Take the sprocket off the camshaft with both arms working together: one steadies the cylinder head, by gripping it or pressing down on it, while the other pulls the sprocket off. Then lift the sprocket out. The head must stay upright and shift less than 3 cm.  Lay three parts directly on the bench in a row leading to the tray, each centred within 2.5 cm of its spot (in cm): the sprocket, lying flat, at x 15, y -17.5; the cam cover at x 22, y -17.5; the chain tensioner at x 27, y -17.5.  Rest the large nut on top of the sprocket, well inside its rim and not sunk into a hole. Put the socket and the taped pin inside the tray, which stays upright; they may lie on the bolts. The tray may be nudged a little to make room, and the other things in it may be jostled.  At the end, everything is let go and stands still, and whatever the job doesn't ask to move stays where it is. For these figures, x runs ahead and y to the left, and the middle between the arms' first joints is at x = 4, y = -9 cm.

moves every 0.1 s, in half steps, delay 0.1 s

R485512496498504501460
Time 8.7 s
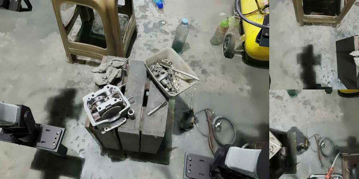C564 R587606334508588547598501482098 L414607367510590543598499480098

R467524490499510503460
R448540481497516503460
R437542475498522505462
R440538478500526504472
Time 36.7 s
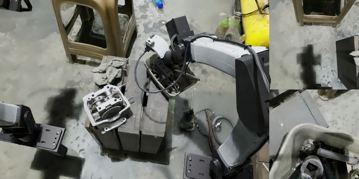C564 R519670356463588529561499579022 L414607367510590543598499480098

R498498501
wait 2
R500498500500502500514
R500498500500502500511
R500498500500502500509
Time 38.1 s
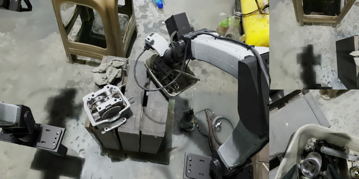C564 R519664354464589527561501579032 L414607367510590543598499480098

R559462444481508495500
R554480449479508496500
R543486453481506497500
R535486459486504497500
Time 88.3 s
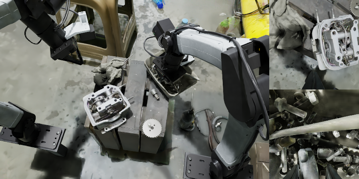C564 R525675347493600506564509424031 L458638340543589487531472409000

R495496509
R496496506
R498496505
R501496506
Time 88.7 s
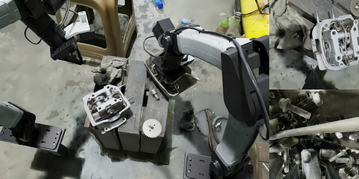C564 R525675347493600507565510424031 L458638340543589487531472409000

R501496506
R500496504
R500498504
hold
hold
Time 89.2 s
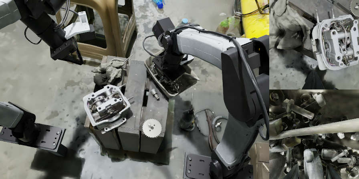C564 R525674348493599507565510425031 L458638340543589487531472409000

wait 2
R500500500500500500469
R500500500500500500469
R501500497500500500486
R502504490497500499486
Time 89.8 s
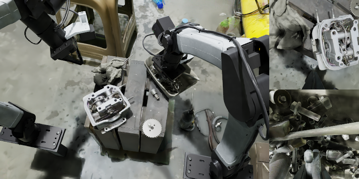C564 R525674349493599509565512425015 L458638340543589487531472409000

R502502490497500499486
R507482491
R512462493
R513430495
R517402493
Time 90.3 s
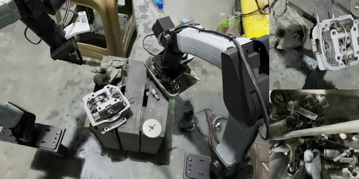C564 R525673348493599507565510425015 L458638340543589487531472409000

R513390469497496497490
R506392443496490495490
R495424417492484491490
R486454401487480486490
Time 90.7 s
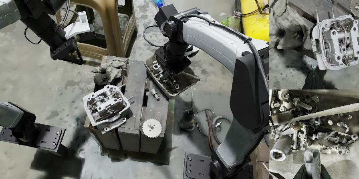C564 R526659343496600505567506426015 L458638340543589487531472409000

R480476398487478484490
R493486427491488489490
R502496428490488487490
R498502425492488486490
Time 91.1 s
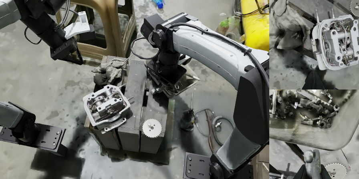C564 R522658331503600497577496436015 L458638340543589487531472409000

R499506420491486484490
R496524430489484485490
R506534454491488489490
R513542470493490488490
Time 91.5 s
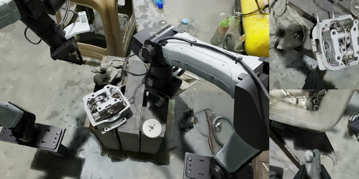C564 R521662320511599492582486445015 L458638340543589487531472409000

R508536483496492491490
R502536490497492493490
R499534492498492496490
R501532493498494496490
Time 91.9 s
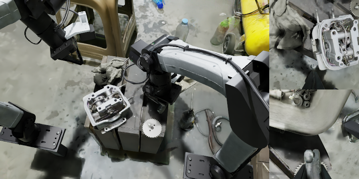C564 R522668318516598489583481448015 L458638340543589487531472409000

R501528493498494496490
R500524496
R500522496
R502522495
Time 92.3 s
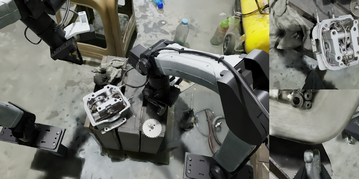C564 R522672317517598489584480449015 L458638340543589487531472409000

R502522495
R502518495
R502512495
R500508496
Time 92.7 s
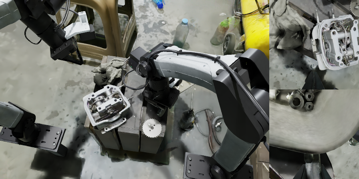C564 R522674318517598489584480449015 L458638340543589487531472409000

R501506493
R503506492
R503504492
R504504494
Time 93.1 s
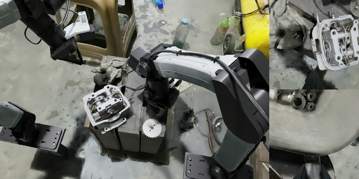C564 R522675317517598489584480450015 L458638340543589487531472409000

R501502497
hold
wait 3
R502500499500500500540
R502500499500500500540
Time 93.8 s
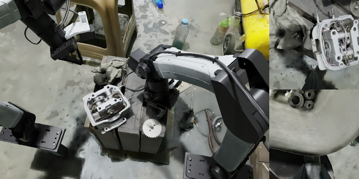C564 R523675317517598489584480450025 L458638340543589487531472409000

R502500499500500500540
R500498500500500500540
R500498500500500500535
R500498500500500500516
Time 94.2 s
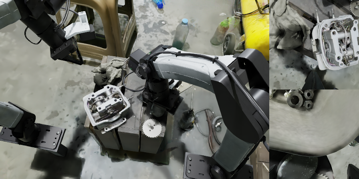C564 R523675317517598489584479450092 L458638340543589487531472409000

hold
hold
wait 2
R493478503
R485460506503498501500
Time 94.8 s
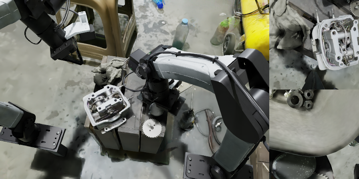C564 R523675317518598489584479450093 L458638340543589487531472409000

R486422504512488503500
R492392497520478507500
R528394488525474507500
R556408489525474509500
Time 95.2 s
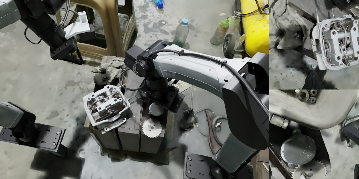C564 R521666316517598495588483455093 L458638340543589487531472409000

R580434488523476503500
R563468489513482499500
R563474495513484499500
R566474496514480503500
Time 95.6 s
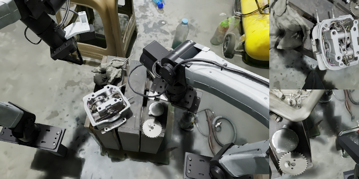C564 R531655314513599508593491465093 L458638340543589487531472409000

R576468494519480503500
R558468499518482506500
R546472500514482503500
R541482500512484502500
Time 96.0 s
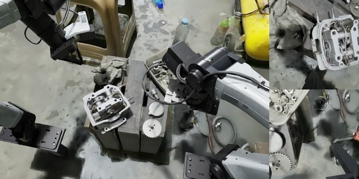C564 R541650312510598517596495472093 L458638340543589487531472409000

R539484499512486502500
R534482499512488502500
R527484502510490502500
R521488504508492503500
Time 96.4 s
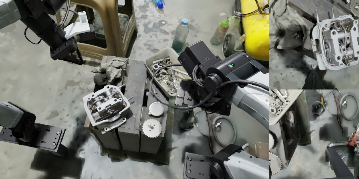C564 R547648311509597521597496477093 L458638340543589487531472409000

R519490503508492503500
R514490503508492503500
R514490503508492503500
R514490503507494506500
